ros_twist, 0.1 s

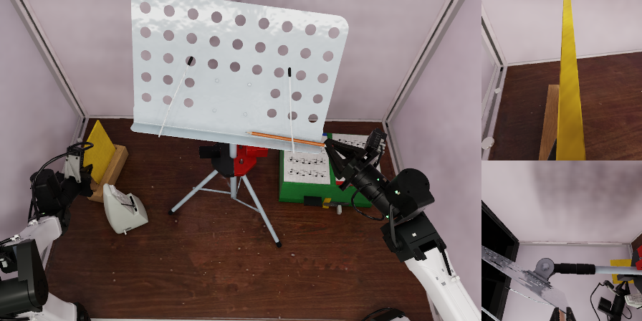R 325 -205 466, 75 66 9, 6 7 -100, 6. L 448 445 146, 91 -19 -37, -21 -98 -1, 5. Camera -123 -12 1113, 53 0 -85, 1 -100 1

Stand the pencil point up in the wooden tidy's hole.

right_twist: {linear: {x: 0.000, y: 0.000, z: 0.000}, angular: {x: 0.00, y: 0.00, z: 0.00}}
right_gripper: {position: 0.000}
left_twist: {linear: {x: 0.027, y: 0.001, z: -0.030}, angular: {x: 0.02, y: 0.19, z: 0.04}}
left_gripper: {position: 0.000}
